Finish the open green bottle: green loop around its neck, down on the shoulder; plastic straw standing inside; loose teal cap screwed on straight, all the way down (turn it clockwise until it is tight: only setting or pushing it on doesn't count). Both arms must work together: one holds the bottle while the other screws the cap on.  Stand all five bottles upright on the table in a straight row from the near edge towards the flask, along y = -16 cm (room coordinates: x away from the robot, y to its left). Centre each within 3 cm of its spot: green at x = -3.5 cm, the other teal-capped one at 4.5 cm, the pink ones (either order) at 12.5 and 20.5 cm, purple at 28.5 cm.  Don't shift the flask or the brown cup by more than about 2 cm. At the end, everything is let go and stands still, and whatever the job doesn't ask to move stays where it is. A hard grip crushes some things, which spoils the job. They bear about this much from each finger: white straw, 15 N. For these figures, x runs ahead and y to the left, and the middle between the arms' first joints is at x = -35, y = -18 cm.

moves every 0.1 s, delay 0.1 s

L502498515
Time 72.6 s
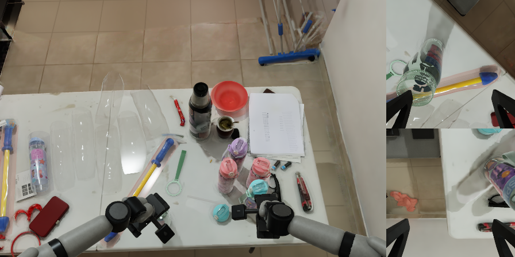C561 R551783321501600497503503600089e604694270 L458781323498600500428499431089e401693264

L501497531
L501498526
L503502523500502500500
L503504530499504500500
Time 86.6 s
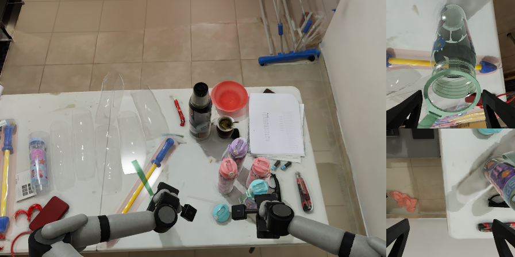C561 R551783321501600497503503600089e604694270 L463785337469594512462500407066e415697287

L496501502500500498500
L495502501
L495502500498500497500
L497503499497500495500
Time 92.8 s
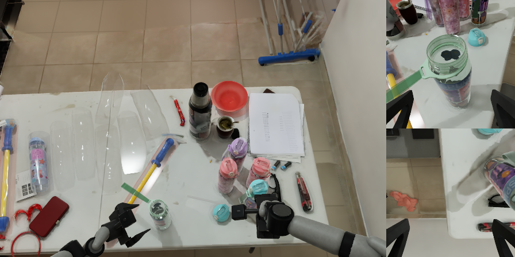C561 R551783321501600497503503600089e604694270 L452793328575546548548513413087e398702258

L496521493505493483500
L496524494505493483500
L497525493504494484500
L500519493502496490500
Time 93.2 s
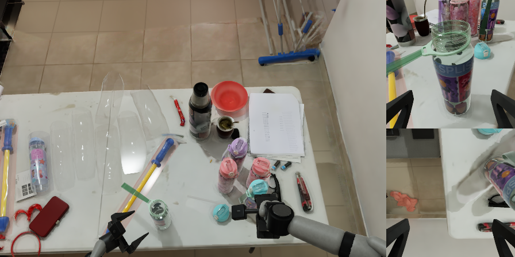C561 R551783321501600497503503600089e604694270 L449800326578523559559507419087e399718259

L501516495502497493500
L499514498502498494500
L497514500502498495500
L502512497501499496500
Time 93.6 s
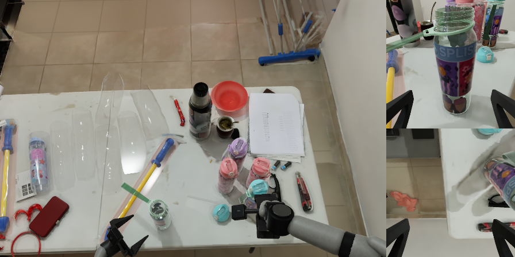C561 R551783321501600497503503600089e604694270 L448807324577513563563503422087e402731257

L501510497501499497500
L500506500501499497500
L499506499
L500506499501500498500
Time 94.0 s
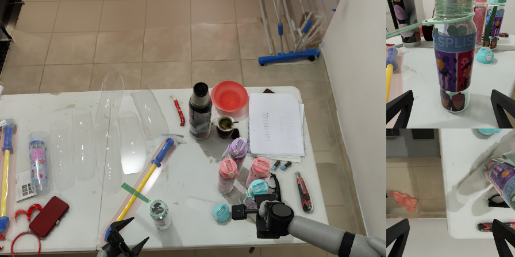C561 R551783321501600497503503600089e604694270 L448810324576510564564501423087e404736257

L500505499501500497500
L500506499
L501505498500499498500
L500503500
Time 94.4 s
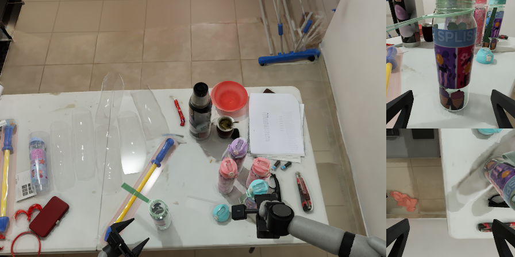C561 R551783321501600497503503600089e604694270 L448812324576507565565500424087e406739256

hold
hold
hold
hold
hold
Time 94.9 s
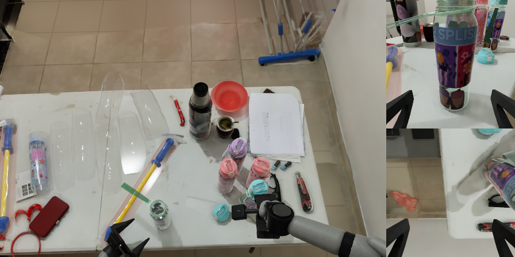C561 R551783321501600497503503600089e604695271 L448812324576506565565499424087e406740256

hold
R499501502e500501501
R495503506501497501500e499504503
R489506512502492503500e499508506
R484510519503488504500e498513510
R481513522503486504500e496518513
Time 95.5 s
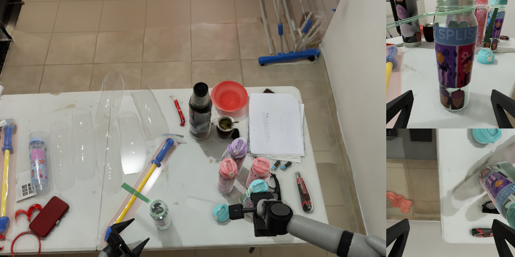C561 R547784325498600499495501600089e604697272 L448812324576506565565500424087e406740256

R476515523503483505500e495522515
R473517523503481505500e494525516
R472519522503480504500e492528516
R471521520503478503500e490530516
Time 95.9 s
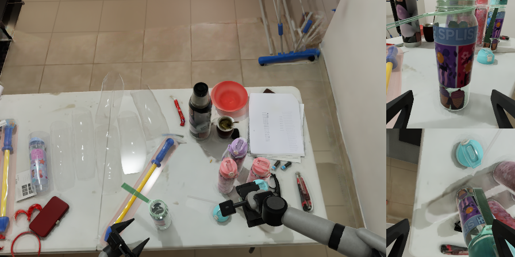C561 R538789335491600504471494595089e602705277 L448812324576506565565500424087e406740256

R471523518502476502500e488532515
R474525514502476501500e487533514
R475526511502477500500e486534512
R478528507501477498500e484534510
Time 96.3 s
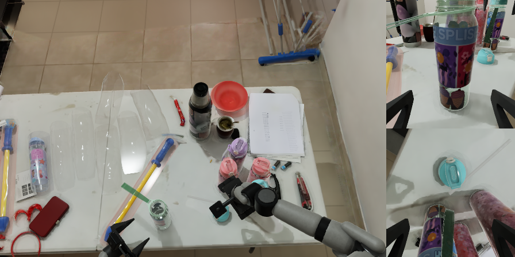C561 R527798343487599505441488580089e598717283 L448812324576506565565500424087e406740256

R482529505500478497500e483533509
R486529502500479496500e483531507
R489529499500481495500e483529505
R492528497499483495500e484527503
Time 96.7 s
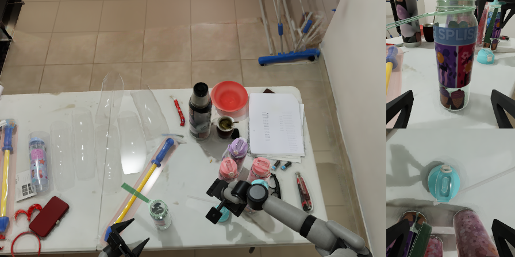C561 R521809345490599503419490557089e591729287 L448812324576506565565500424087e406740256

R494525496498485495500e484524502
R497522496499487495500e486520501
R498519496499490496500e488516501
R499515496499493496500e491512500
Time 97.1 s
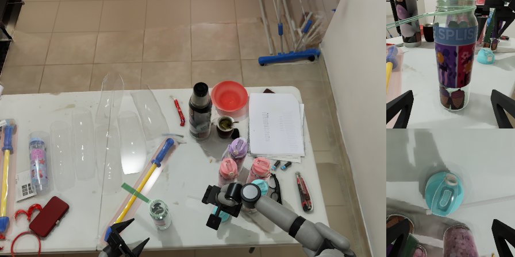C561 R519818344496600501408496539089e586737287 L448812324576506565565500424087e406740256

R501509499499496497500e494507500
R500503500e497503500
R502501501
R503501500
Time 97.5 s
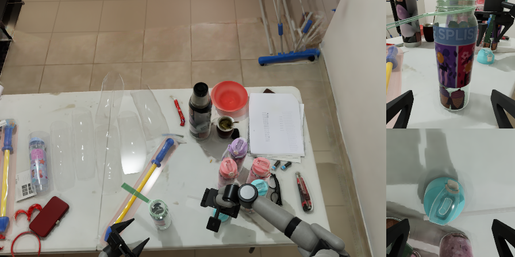C561 R518820343498600500406498535089e584740288 L448812324576506565565500424087e406740256

R502502500
R502502500
R502501500
hold
hold
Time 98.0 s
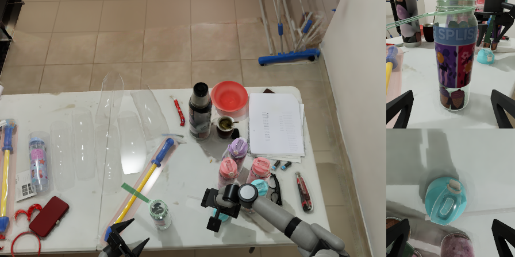C561 R519821343499600500406499535089e584740287 L448812324576506565565500424087e406740256

hold
R502507499
R504514498
R504518497
R501518497
R498516499
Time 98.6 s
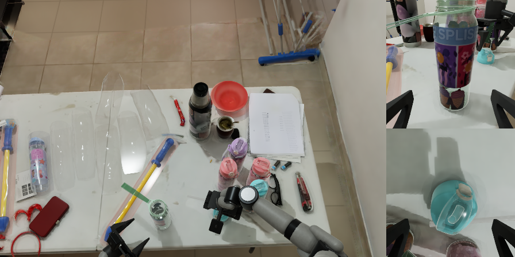C561 R522827343501600500406501535089e583742287 L448812324576506565565500424087e406740256

R496517499
R496517500
R496515500
R496509501
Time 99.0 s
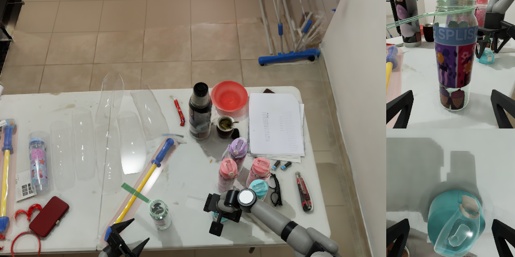C561 R522833342501600499406501535089e581745287 L448812324576506565565500424087e406740256

R496503501500500502492
R496500502501500502492
R497500501501500501485
R498500501501500501485
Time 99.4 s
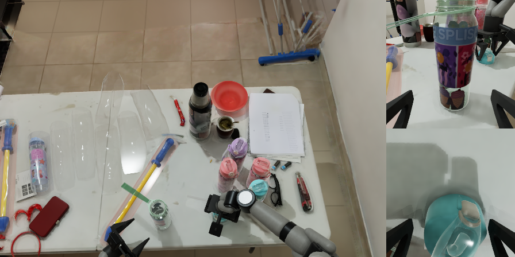C561 R521835342501600499406501534079e580746287 L448812324576506565565500424087e406740256

R497500501500500501485
R497499501500500501485
R498500500500500501485
R499500500500500501485
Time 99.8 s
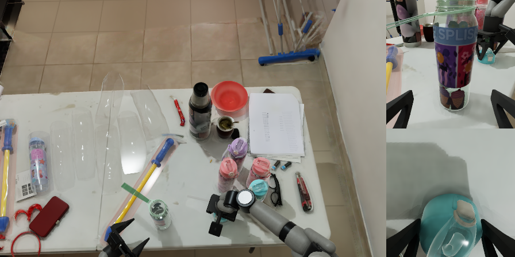C561 R521835342500600500406500534063e580746287 L448812324576506565565500424087e406740256

R500499500500501500492
R500500500500500500492
R500490501500500500492
R500481500
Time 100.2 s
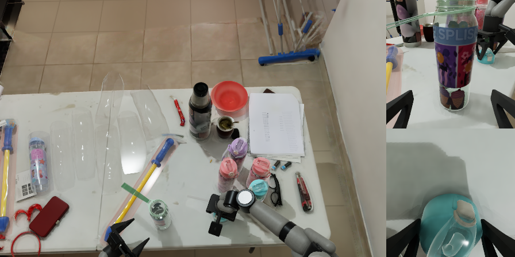C561 R520834342499600500406500535063e580745287 L448812324576506565565500424087e406740256

R500484500
R501492502
R502499499
R502499498
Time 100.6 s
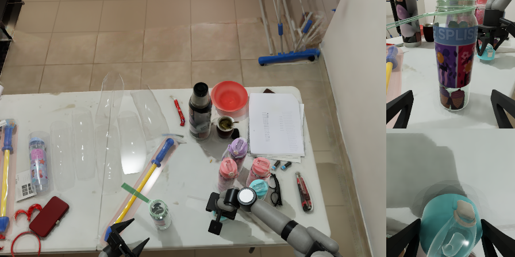C561 R520830343499600500406499534063e581744287 L448812324576506565565500424087e406740256

R501499498
hold
R499499499
hold
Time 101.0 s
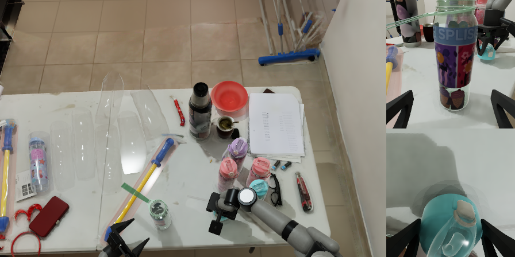C561 R521830343499600500406499535063e582744286 L448812324576506565565500424087e406740256

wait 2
R499500488
R499500476
R500503469
R503506469
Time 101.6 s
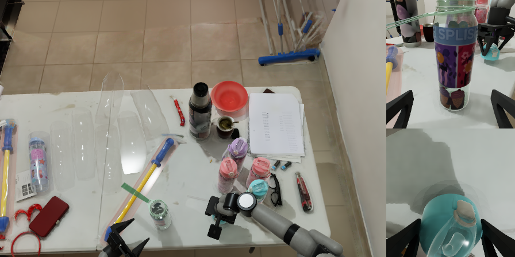C561 R519829337499600500406499534063e584743284 L448812324576506565565500424087e406740256

R504508481
R503510492
R502511499
R501511501
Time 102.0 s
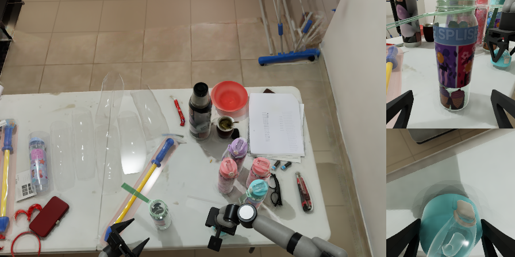C561 R520832329499600499406500534063e587744281 L448812324576506565565500424087e406740256

R501508502501500500518
R500504502501500500518
R499501503501500501513
R499501503
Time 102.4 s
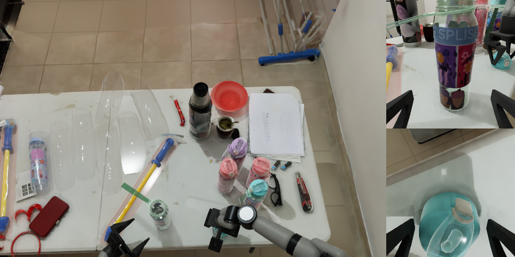C561 R521834329500600499406501535078e586745280 L448812324576506565565500424087e406740256

R499501503
R499502502
R500502502
R501487501
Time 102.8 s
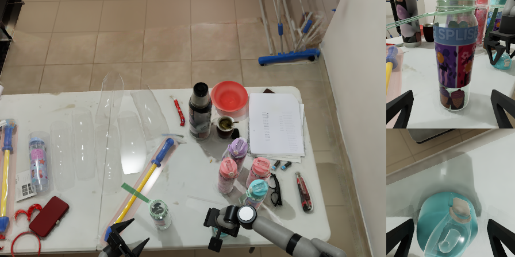C561 R520834329499600499406500535079e587744280 L448812324576506565565500424087e406740256

R500471501
R500459500
R503455503
R504453501
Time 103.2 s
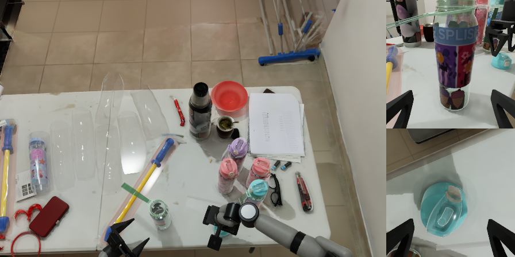C561 R519823329498600500406498534079e590740281 L448812324576506565565500424087e406740256

R504450501
R503447501
R504447503
R504447502501500499505
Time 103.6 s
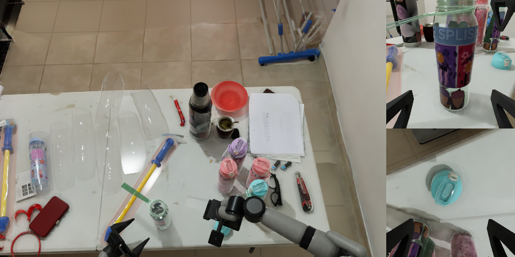C561 R519802329498600499406499534079e595729282 L448812324576506565565500424087e406740256

R503447501501500499505e509458507
R503447501500500499505e507453507
R503446503
R502466503
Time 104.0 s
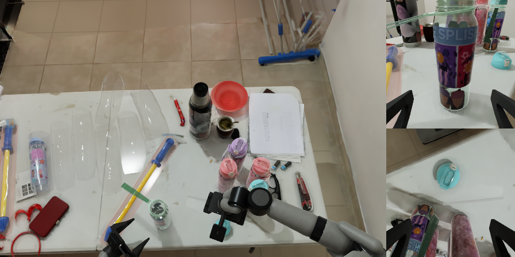C561 R520784329498600499406499534085e598717283 L448812324576506565565500424087e406740256

R502488500e501488501
R502501496e500494500
R502499497
R502497502
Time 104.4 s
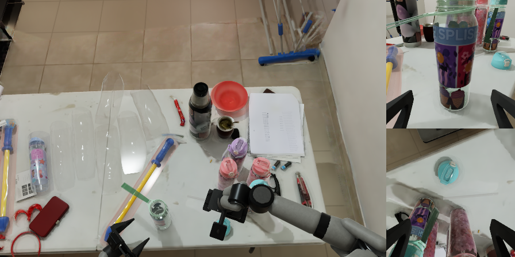C561 R519778329499600500406499533085e598712284 L448812324576506565565500424087e406740256

R502498501
hold
hold
hold
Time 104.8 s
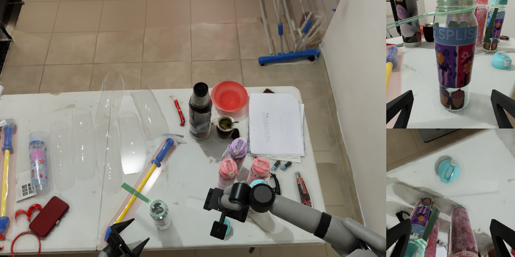C561 R520778329499600499406499534085e599711284 L448812324576506565565500424087e406740256

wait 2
R503501504e500499501
R514503515501499498500e500495501
R528504528501498497500e500491502
R539501538501497498500e500487502
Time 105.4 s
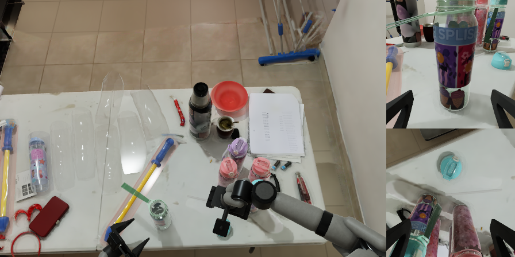C561 R523779333500600500406501533085e599710284 L448812324576506565565500424087e406740256

R547497540e500484502
R549492537500498500500e500483501
R544488531e499485502
R535487524500499502500e499488501
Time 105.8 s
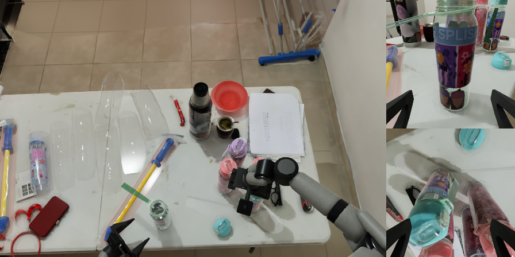C561 R544777350501600500405501531085e599704285 L448812324576506565565500424087e406740256

R520490513e499492501
R508496504e500497500
hold
R498500499
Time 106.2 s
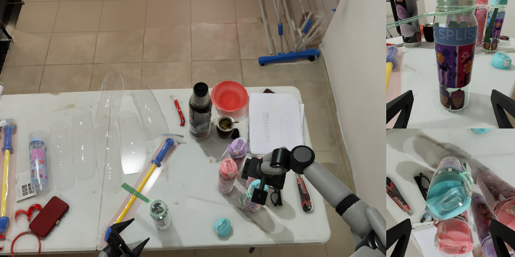C561 R550775353500600500405500531085e599701285 L448812324576506565565500424087e406740256

R497500499
R498500499
hold
hold
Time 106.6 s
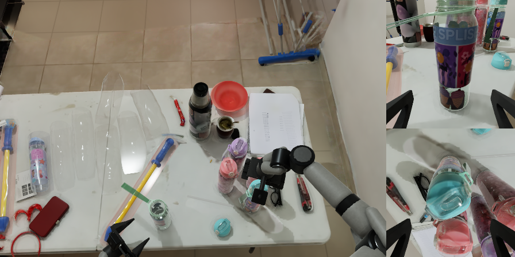C561 R550775353500600500405500530085e599701285 L448812324576506565565500424087e406740256

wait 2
R502509500
R505516500500499500500
R506525500
R504528499
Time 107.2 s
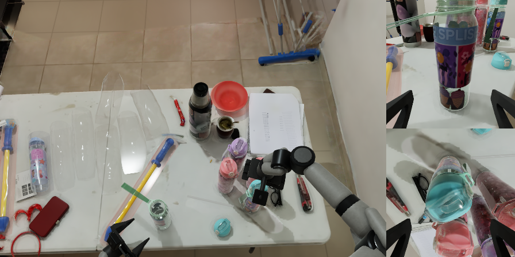C561 R551778353499600500404499530085e599703285 L448812324576506565565500424087e406740256

R501527500
R501524500
R501519500
R501510500500500499492
